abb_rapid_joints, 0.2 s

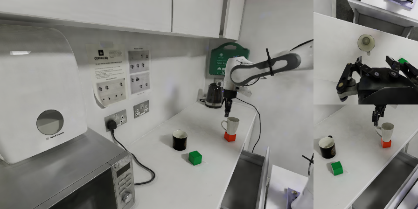R joints -8 -15 -9 -129 -2 115 -32, 451 -146 189, 0 -1 -100, -28 96 -1, 88. Camera 238 785 585, 60 -72 -35, -77 -63 -1
MoveAbsJ [-8.3,-14.8,-9.1,-128.7,-2.4,114.5,-31.6], vmax, fine, tool0;
g_MoveTo 87.8;

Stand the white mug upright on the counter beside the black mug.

MoveAbsJ [-11.1,-18.3,-12.0,-133.3,-3.8,115.3,-31.6], vmax, fine, tool0;
g_MoveTo 87.5;
